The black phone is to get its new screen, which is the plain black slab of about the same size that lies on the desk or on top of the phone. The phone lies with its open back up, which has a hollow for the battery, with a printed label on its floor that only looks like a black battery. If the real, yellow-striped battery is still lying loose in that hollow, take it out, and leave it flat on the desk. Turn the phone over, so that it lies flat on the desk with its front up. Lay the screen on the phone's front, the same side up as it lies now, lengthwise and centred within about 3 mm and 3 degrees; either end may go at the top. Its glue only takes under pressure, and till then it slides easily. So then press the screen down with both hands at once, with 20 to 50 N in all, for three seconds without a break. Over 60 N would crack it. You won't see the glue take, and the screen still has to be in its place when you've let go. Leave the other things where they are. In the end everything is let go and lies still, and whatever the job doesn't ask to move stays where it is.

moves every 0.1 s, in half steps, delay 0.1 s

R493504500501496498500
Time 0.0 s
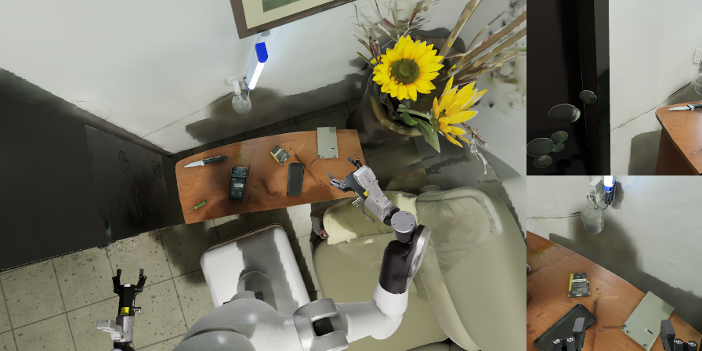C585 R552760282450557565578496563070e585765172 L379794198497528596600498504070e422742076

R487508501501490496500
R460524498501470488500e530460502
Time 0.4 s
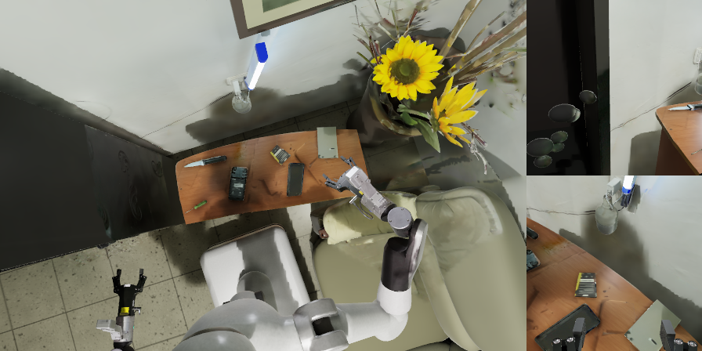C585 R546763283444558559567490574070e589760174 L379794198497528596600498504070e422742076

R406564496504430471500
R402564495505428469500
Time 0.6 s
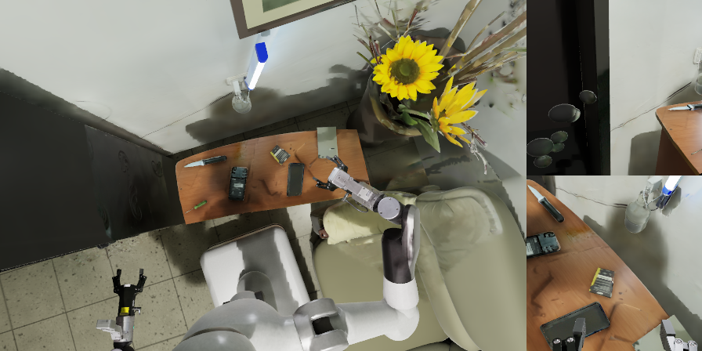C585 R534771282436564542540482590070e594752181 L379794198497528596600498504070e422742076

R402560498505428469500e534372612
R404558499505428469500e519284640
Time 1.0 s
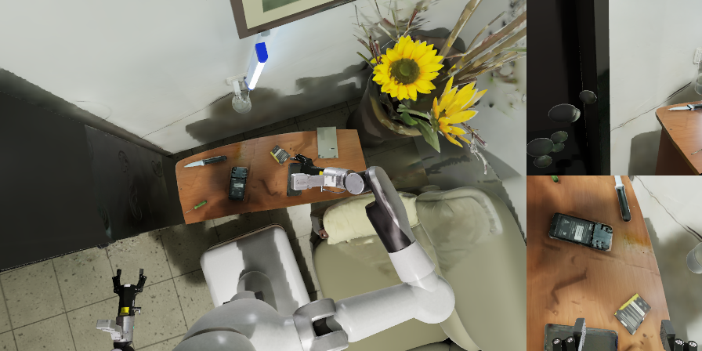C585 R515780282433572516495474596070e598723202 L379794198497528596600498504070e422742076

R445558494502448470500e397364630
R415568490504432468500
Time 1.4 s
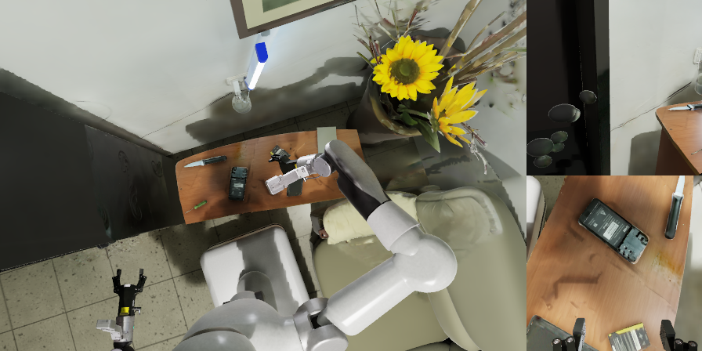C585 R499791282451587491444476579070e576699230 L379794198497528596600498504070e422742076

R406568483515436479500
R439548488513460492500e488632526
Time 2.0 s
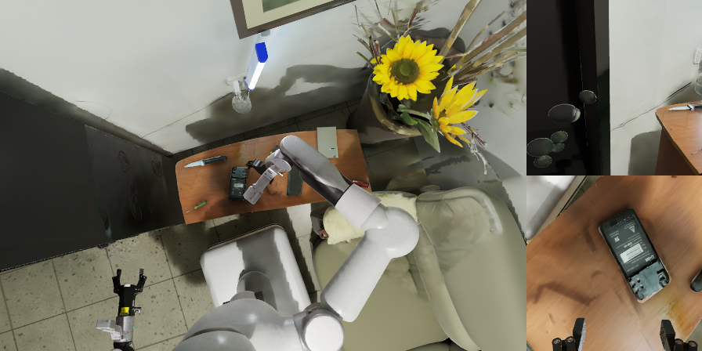C585 R487800280462591485423477559070e570719239 L379794198497528596600498504070e422742076

hold
R507502498502500501500e509500494
R526504495508502503500e531498478
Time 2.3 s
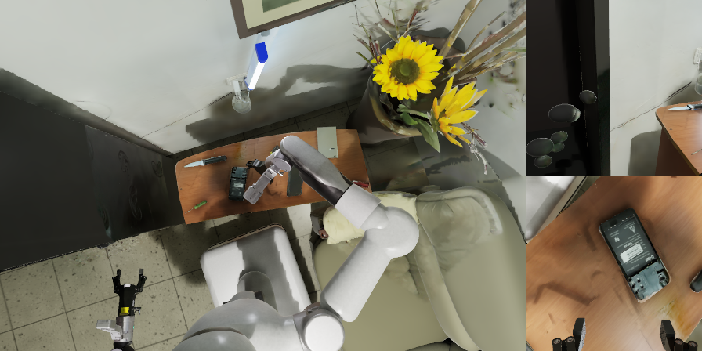C585 R488800279462591486423477559070e571719238 L379794198497528596600498504070e422742076

R548506488514506508500e560496455
R561502478519508511500e581496430
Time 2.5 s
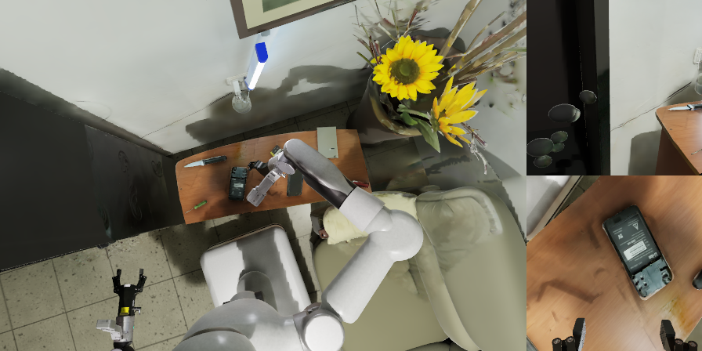C585 R492800278459591491424471559070e577718233 L379794198497528596600498504070e422742076

R562494463522510514500e588498411
R550486452523510517500e586500397
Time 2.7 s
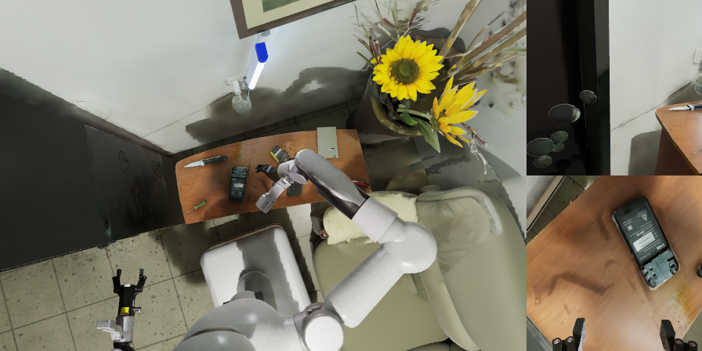C585 R497800276456590498427465558070e583718227 L379794198497528596600498504070e422742076

R535476446523510519500e573502390
R519470447522508521500e560502395
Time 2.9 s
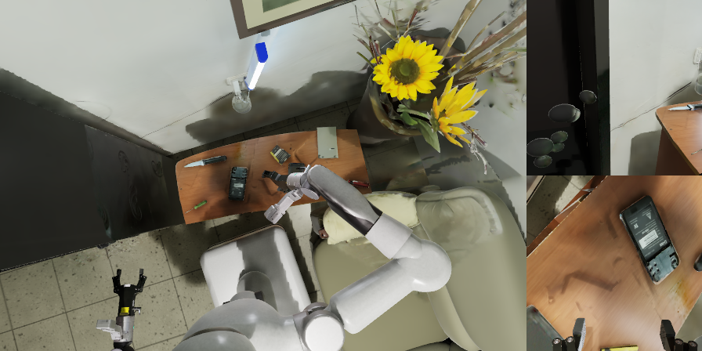C585 R501798272450586507431455557070e591718217 L379794198497528596600498504070e422742076

R509472454517506517500e541502414
R502482470510504510500e522502447
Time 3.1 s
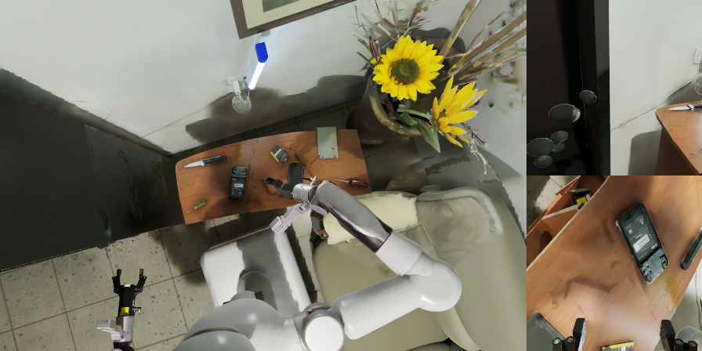C585 R502795266443581517437444554070e597718206 L379794198497528596600498504070e422742076

R501492486e508500479
R501498496
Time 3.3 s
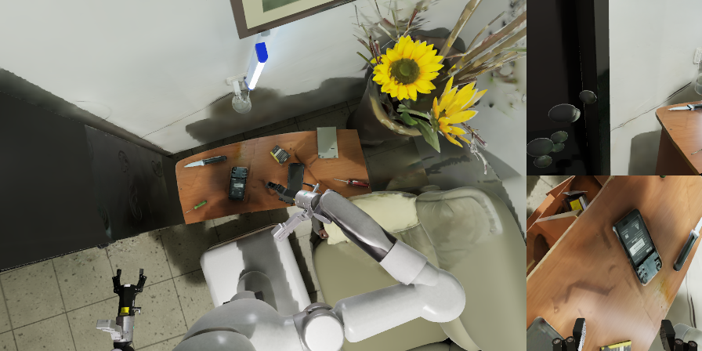C585 R502794264442579518438443554070e598718202 L379794198497528596600498504070e422742076

hold
hold
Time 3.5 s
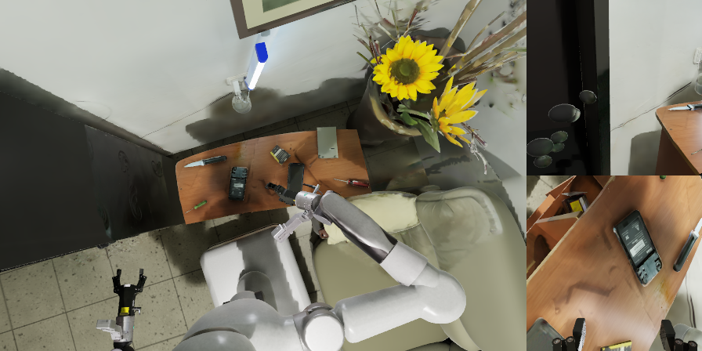C585 R502794264442579518438443554070e599718202 L379794198497528596600498504070e422742076

hold
Re500500500
R502500501e500500500
R503500502e500500500
R505502504e500502500
R505502504e501502498
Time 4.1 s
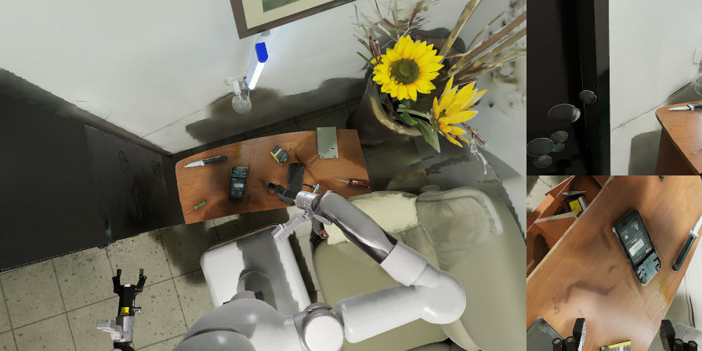C585 R502794264442579518438442554070e599718202 L379794198497528596600498504070e422742076

R506500505498502499500e501504498
R508500506e501504496
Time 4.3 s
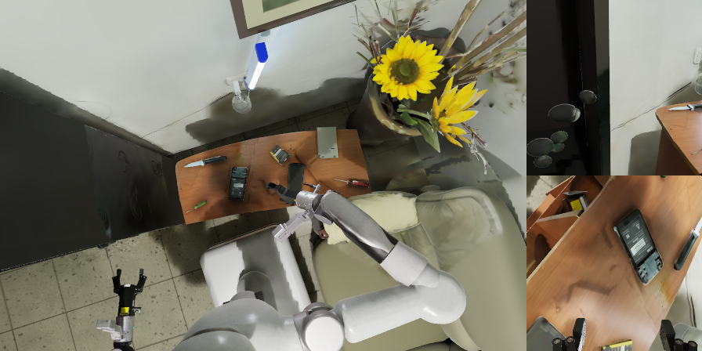C585 R503794264442580518438443554070e599719202 L379794198497528596600498504070e422742076

R508500506e502506494
R506500505501502498500e502508494
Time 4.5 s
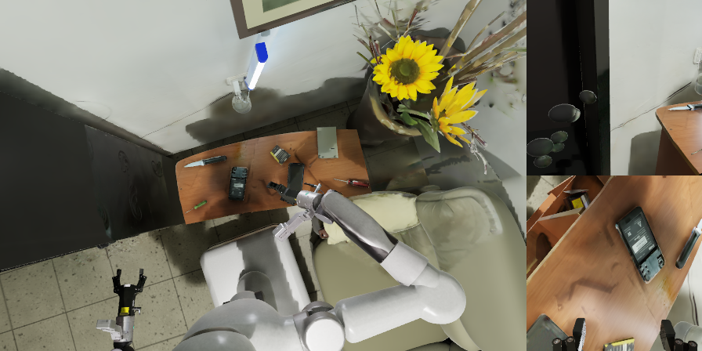C585 R504794264443580518438443555070e599719202 L379794198497528596600498504070e422742076

R505498506e502510494
R502496507e501510496
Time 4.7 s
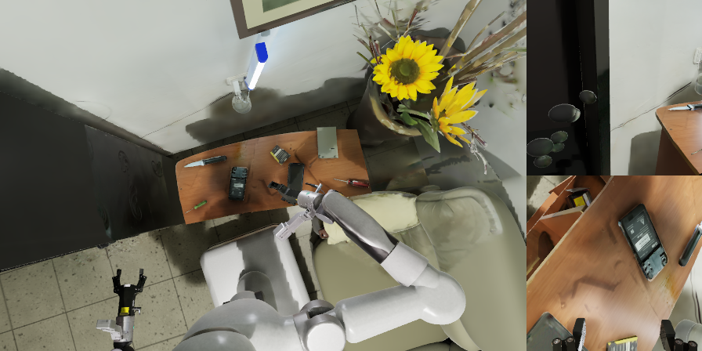C585 R505795264444581518438444555070e599720201 L379794198497528596600498504070e422742076

R501496508e501512496
R501496508e500512497
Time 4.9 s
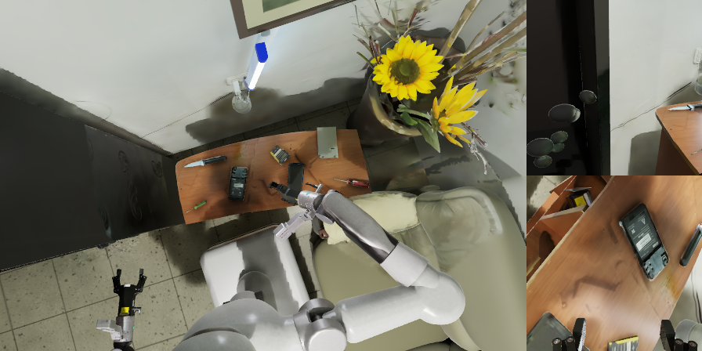C585 R505795264444580518438444555070e599720201 L379794198497528596600498504070e422742076

R498494509e500512497
R496496509e500512500
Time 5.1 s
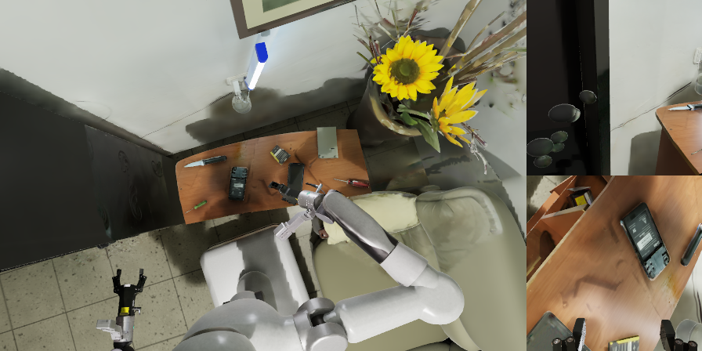C585 R505796264444580518438444555070e599722201 L379794198497528596600498504070e422742076

R494498508e499512502
R493496510502498501500e498512503
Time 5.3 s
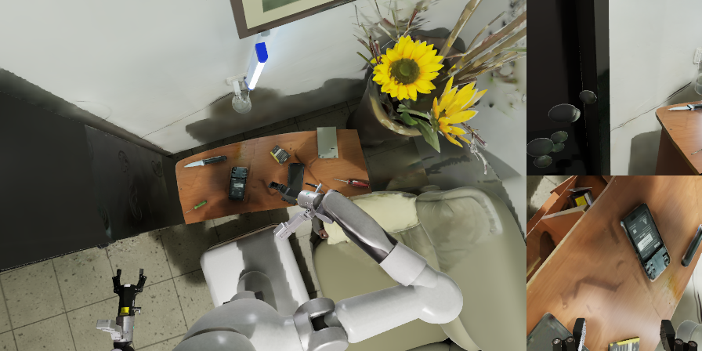C585 R504796265443580518438444555070e599723201 L379794198497528596600498504070e422742076

R491496506502496501500e496512505
R490494507e497512508
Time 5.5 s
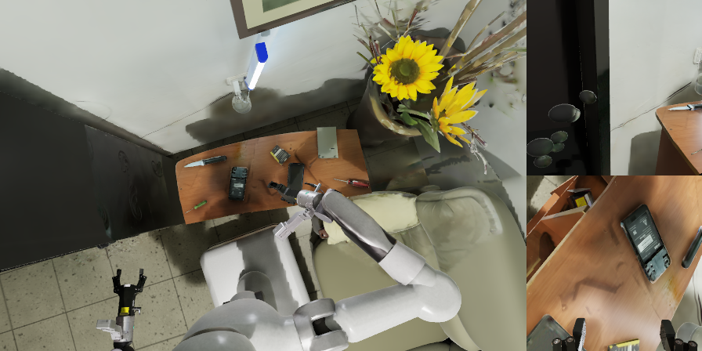C585 R504797265443580517437444554070e599724201 L379794198497528596600498504070e422742076

R488498506502496501500e497512508
R486500505502494501500e495510511
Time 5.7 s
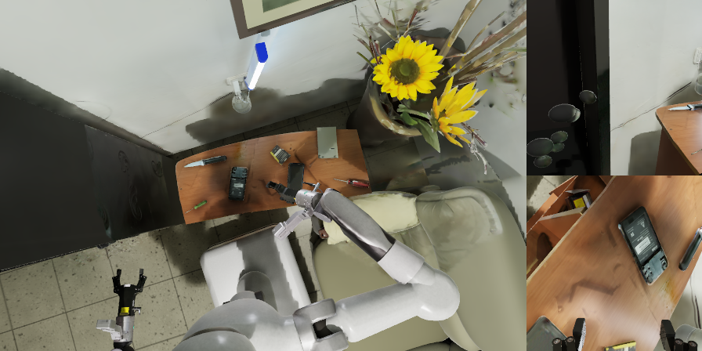C585 R503797264443580516437444554070e598725202 L379794198497528596600498504070e422742076

R485494507503494500500e493508512
R485494507503494500500e493506512
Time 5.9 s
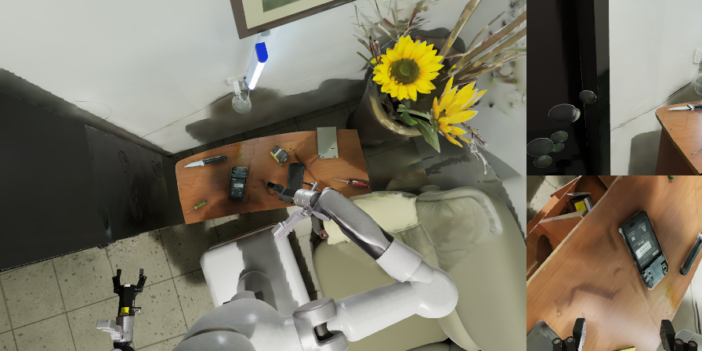C585 R501797264443580515435444552070e598726203 L379794198497528596600498504070e422742076

R485496507503494500500e495506514
R486496505504494498500e495504514
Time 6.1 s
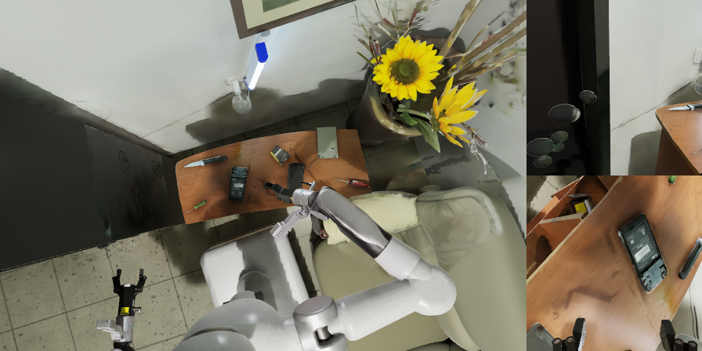C585 R500797264442581514435444551070e597727204 L379794198497528596600498504070e422742076

R486496505504494498500e495502514
R488496503502494497500e494502515
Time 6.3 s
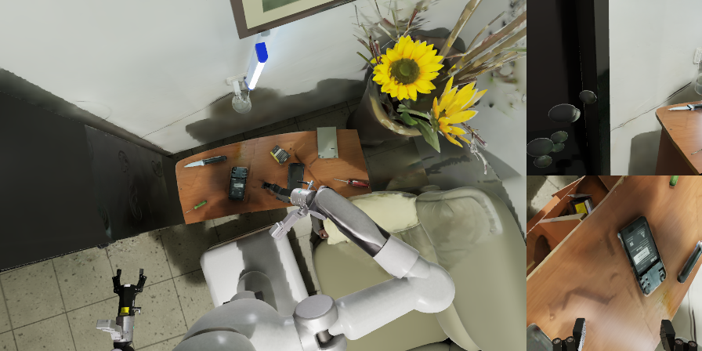C585 R498798264443581514433444548070e596727206 L379794198497528596600498504070e422742076

R489496505502494497500e495500514
R492496507504496498500e495498514
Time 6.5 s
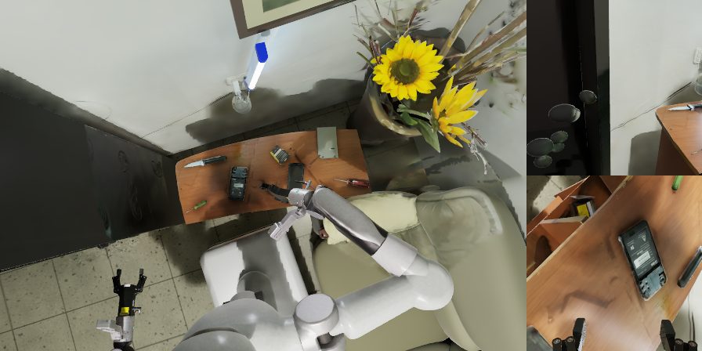C585 R497798264444582513431445547070e596727207 L379794198497528596600498504070e422742076

R495498506502496497500e495496511
R495498504502496497500e495498511
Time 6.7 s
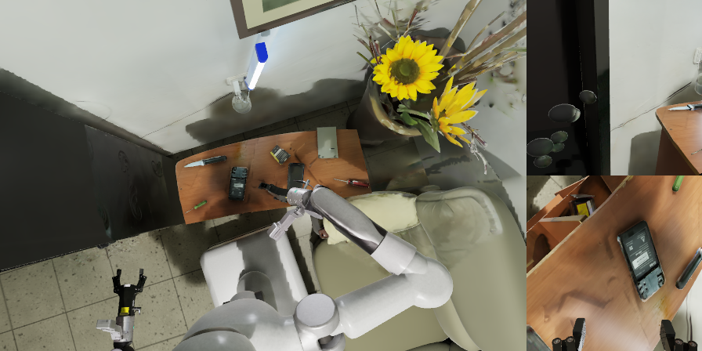C585 R497798264444582513430445546070e595727208 L379794198497528596600498504070e422742076

R495496506502496497500e496498509
R496498505e497496508
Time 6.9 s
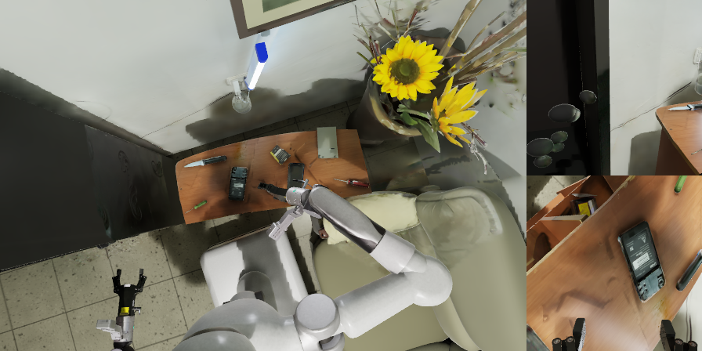C585 R496798265445583512428446544070e595727210 L379794198497528596600498504070e422742076

R498498506501498498500e498496506
R499496504e498498503
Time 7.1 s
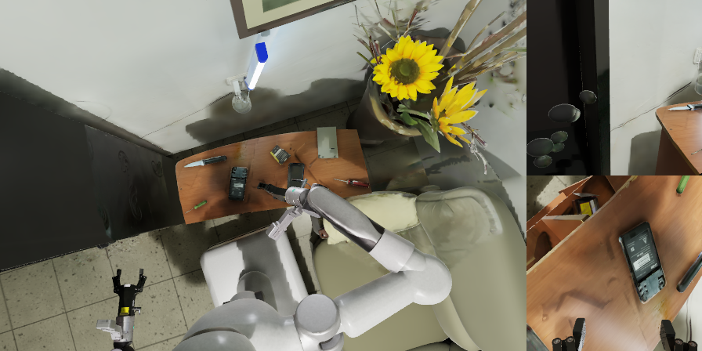C585 R496798265446583512428446543070e594727210 L379794198497528596600498504070e422742076

Re499498502
Re500498500
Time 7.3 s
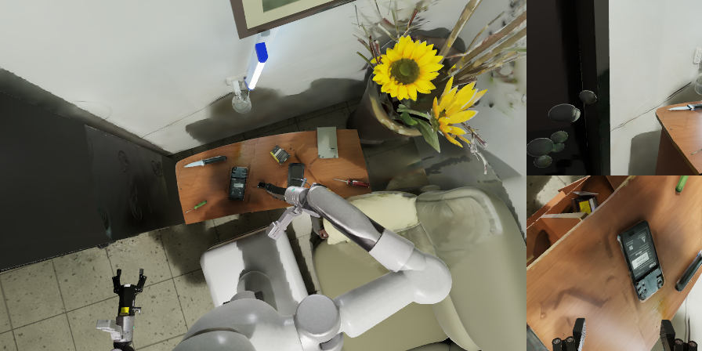C585 R496798265446583512427446543070e594726211 L379794198497528596600498504070e422742076

hold
hold
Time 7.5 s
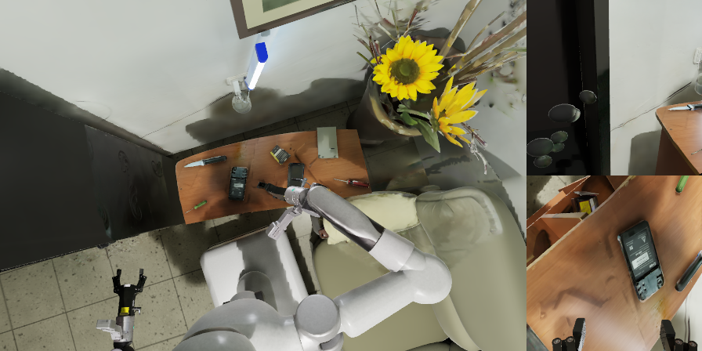C585 R496797265446583512427446543070e594726211 L379794198497528596600498504070e422742076

hold
hold
R495506504500496497500
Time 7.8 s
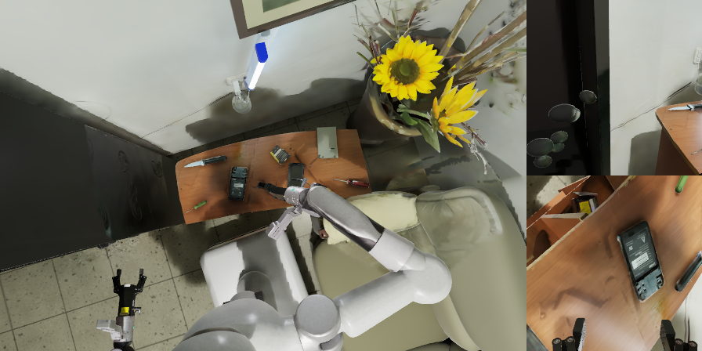C585 R496797265446583512427446543070e594726211 L379794198497528596600498504070e422742076

R488510506498492493500
R459526522490482480500
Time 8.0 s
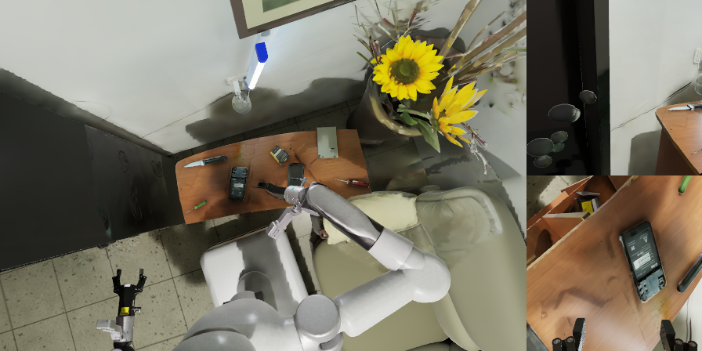C585 R496799265448585510425449542070e592730214 L379794198497528596600498504070e422742076

R433538537484472468500
R398544551480460460500
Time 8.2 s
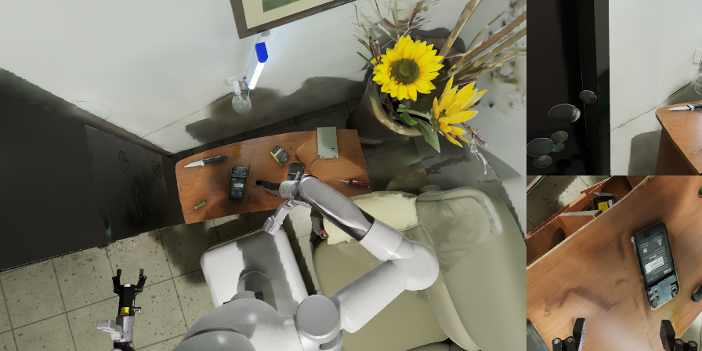C585 R491804269459591499415463537070e581737224 L379794198497528596600498504070e422742076

R386552558476456455500
R388544552480460460500e278432627
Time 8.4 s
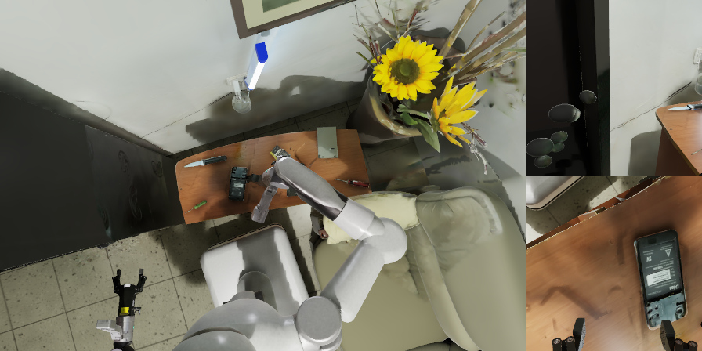C585 R481811273476595483405481526070e562739238 L379794198497528596600498504070e422742076

R416530557488466462500
R453514547496480475500
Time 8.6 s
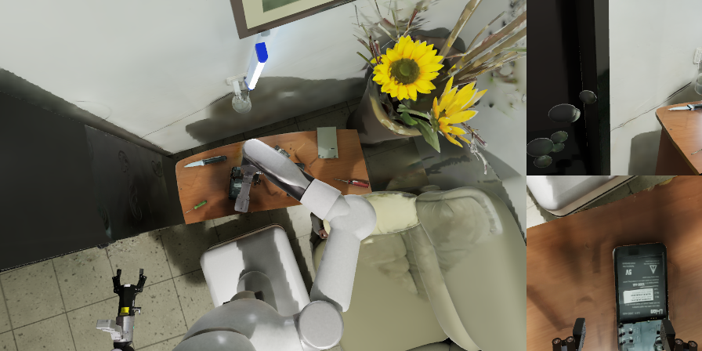C585 R472815277491596474401495514070e541733247 L379794198497528596600498504070e422742076

R475502527502490487500
R495502511501496496500
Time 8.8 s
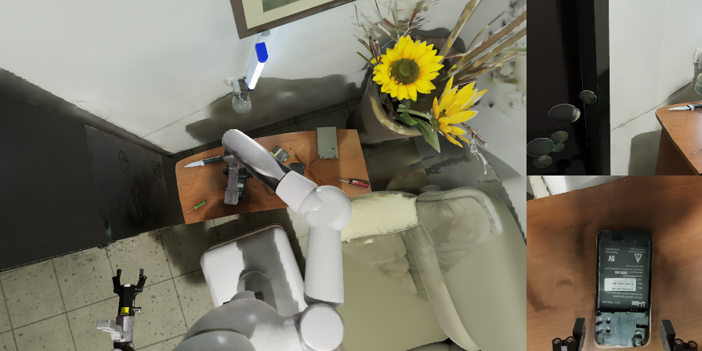C585 R470816280496597474401499511070e531730249 L379794198497528596600498504070e422742076

hold
hold
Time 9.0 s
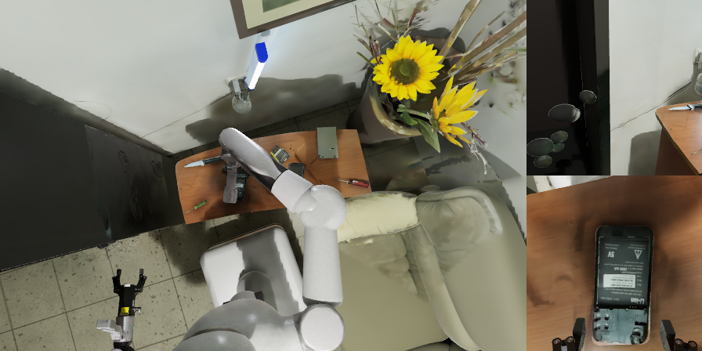C585 R469816280497597474400500510070e529729249 L379794198497528596600498504070e422742076

hold
hold
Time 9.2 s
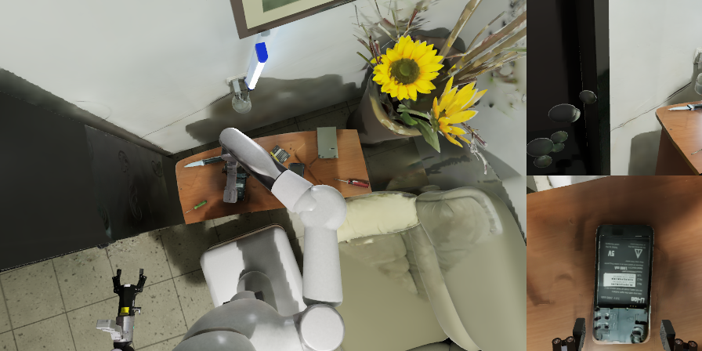C585 R469816281497597474400500510070e528729249 L379794198497528596600498504070e422742076

R498502499
R500504497
R501512496
R502520491e493482502
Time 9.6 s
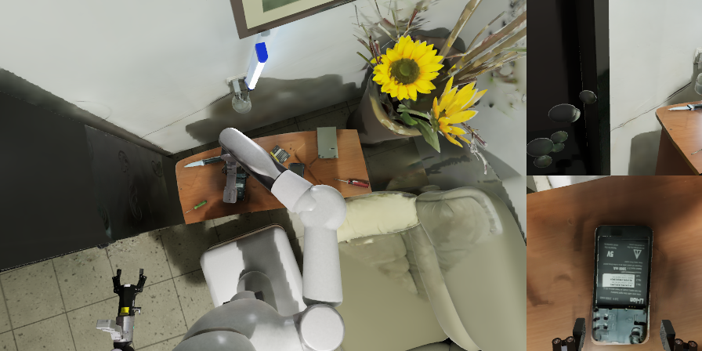C585 R469816280497597474400499510070e528729249 L379794198497528596600498504070e422742076

R502528487e490480503
R505526494
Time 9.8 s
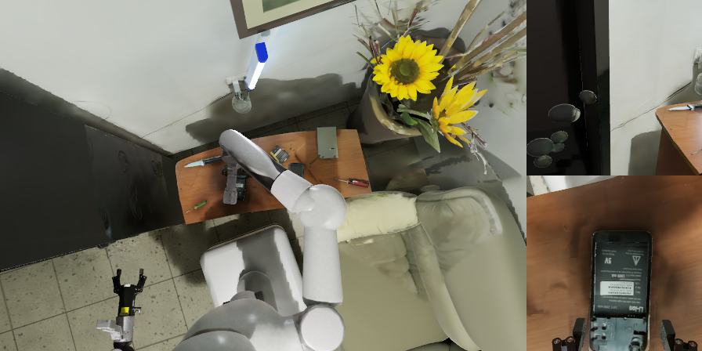C585 R469819279496596474401499510070e528728249 L379794198497528596600498504070e422742076

R500524490
R500524490
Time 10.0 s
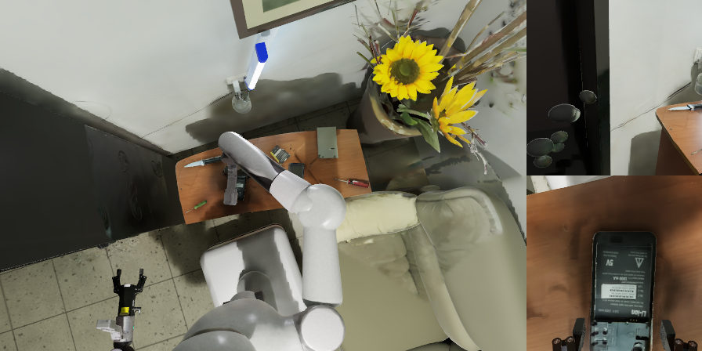C585 R469821279497597475400499510070e527727249 L379794198497528596600498504070e422742076

R500516493e489486502
R501508496e486478502
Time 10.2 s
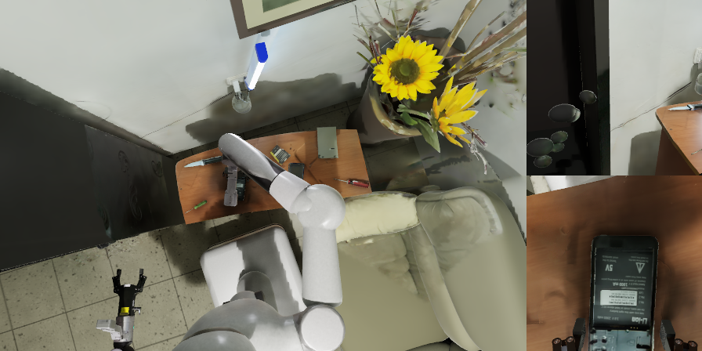C585 R468824277496596473401499510070e526727249 L379794198497528596600498504070e422742076

R505498504502500497476
R502498501501500498476
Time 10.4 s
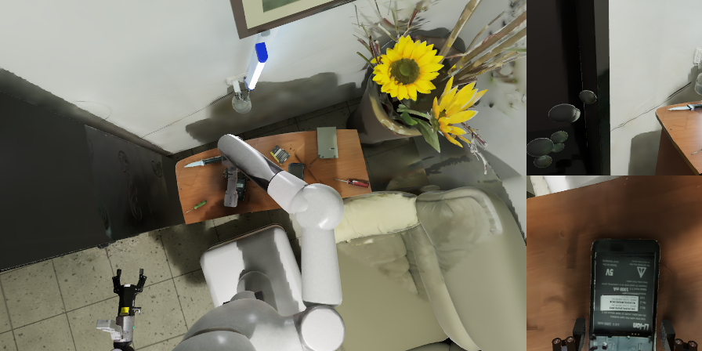C585 R469824277497597474401500510062e525726250 L379794198497528596600498504070e422742076

R500500500500500500484
R500500500500500500486
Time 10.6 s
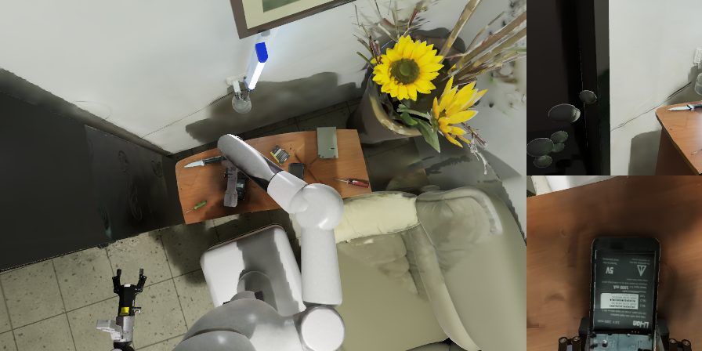C585 R469824277498597475401500510060e525725250 L379794198497528596600498504070e422742076

R500500500500500500486
R500500500500500500486
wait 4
R500492500 L506500502500502497500
R500482500 L511500505499502494500
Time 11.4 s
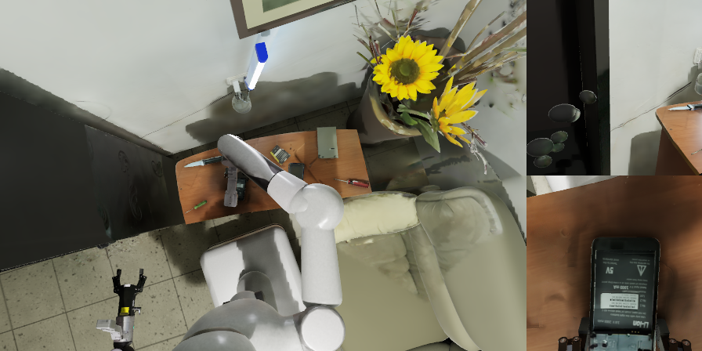C585 R469824277498597474400500510060e525725250 L379794198497528596600498504070e422742076

R500458500499502502490 L539496518499508484500
R500440503499506502490e512448504 L565492530498514476500
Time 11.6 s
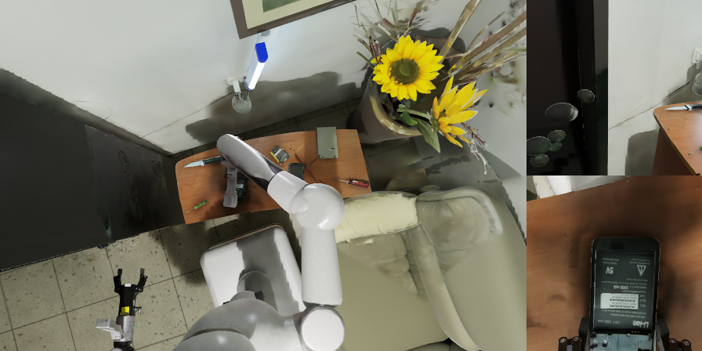C585 R469820276498596474401500510060e526722250 L383794200500529596600493502070e421742076

R500448503489524505490e512458501 L585490540498518469500
R505462504481538506490 L597490544497520463500
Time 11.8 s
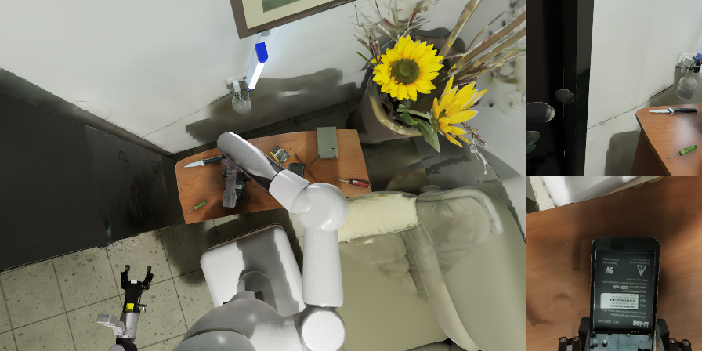C585 R468814276493595470402499517060e528719250 L391794203509530595598481496070e418743076

R512474501468556509490 L600488546497520463500
R510478497459570515490 L600486546497520463500
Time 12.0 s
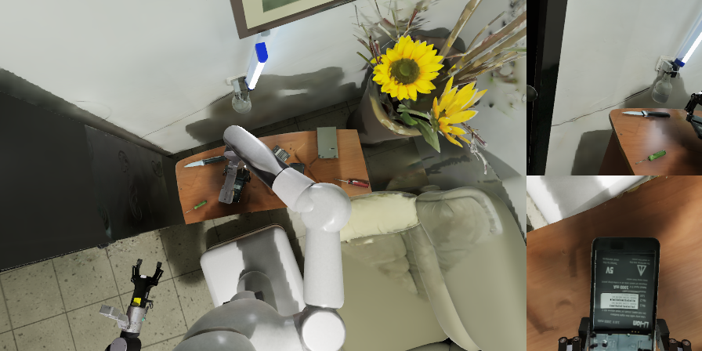C585 R468812276487592464405499531060e530719250 L399793207518530594595471491070e416745077

R512482497456572520490 L600486546498520462500
R514480495455572524490e579518491 L599486548500522463500
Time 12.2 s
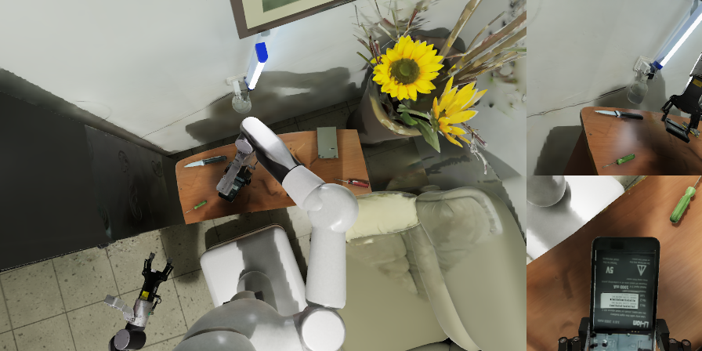C585 R468809275471585456416499554060e535721250 L409792211528528592589457485070e413748079

R515480493454570526490e583518484 L597488547499522464500
R519480494454566526490 L596488545497520463500
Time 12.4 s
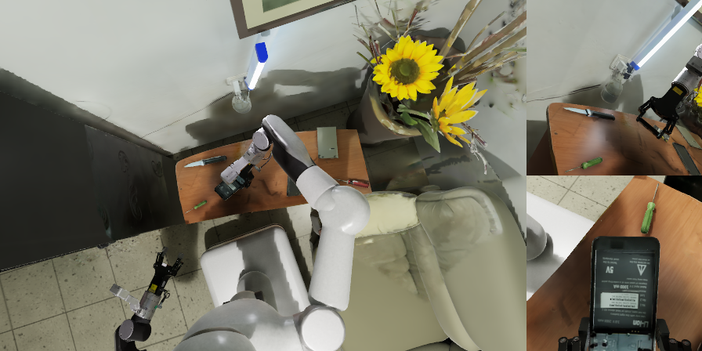C585 R469805274446570453438505578060e546724248 L422791217541523588579442478070e409755084

R515480493450560528490 L595488550497520463500
R514480491449556529490 L593488556497520463500
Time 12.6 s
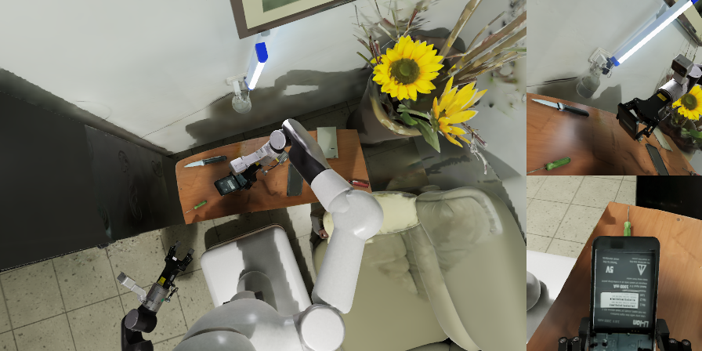C585 R469802274429554456456514589060e554727245 L432790221551518584568432474070e407762089

R514482491445550527490 L585486577498518462500
R517482490443544527490 L581486596498518462500
